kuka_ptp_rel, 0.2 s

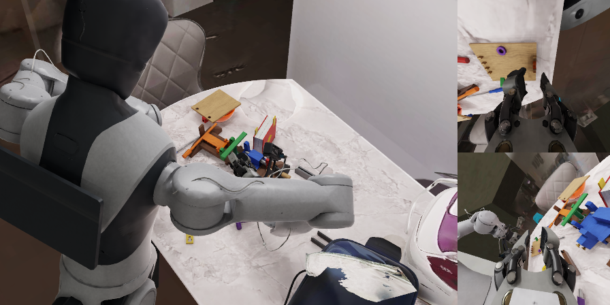R joints 0 -35 -51 -100 9 -40 -44, 386 -108 187, 49 87 5, 57 -28 -77, 22. L joints 22 -49 2 -116 35 -43 -79, 253 133 73, -7 3 -100, -86 50 8, 26. Camera -613 -669 1398, 60 35 -72, 50 -87 0

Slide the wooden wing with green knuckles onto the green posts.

R: GRIP(23.3)
L: PTP_REL {A1 0.00, A2 -0.14, A3 0.90, A4 0.51, A5 1.29, A6 0.20, A7 1.11}
L: GRIP(25.8)
